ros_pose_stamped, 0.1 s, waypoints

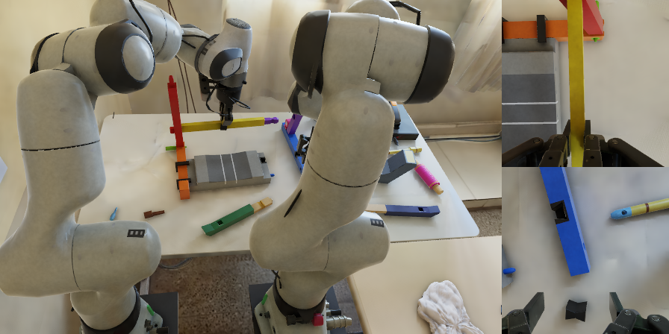R 427 -358 95, -2 8 -100, -13 -99 -7, 74. L 581 -75 131, 1 11 -99, 100 6 1, 15. Camera -317 -1 922, 66 -13 -74, -12 -99 7
right_pose: {position: {x: 0.4270, y: -0.3582, z: 0.0953}, orientation: {x: -0.997, y: 0.063, z: 0.012, w: 0.037}}
right_gripper: {position: 0.0743}
left_pose: {position: {x: 0.5814, y: -0.0746, z: 0.1306}, orientation: {x: -0.686, y: -0.726, z: -0.040, w: 0.034}}
left_gripper: {position: 0.0151}

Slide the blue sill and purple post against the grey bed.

right_pose: {position: {x: 0.4295, y: -0.3604, z: 0.0849}, orientation: {x: -1.000, y: 0.000, z: 0.013, w: 0.018}}
right_gripper: {position: 0.0738}
left_pose: {position: {x: 0.5812, y: -0.0749, z: 0.1307}, orientation: {x: -0.685, y: -0.726, z: -0.046, w: 0.037}}
left_gripper: {position: 0.0001}
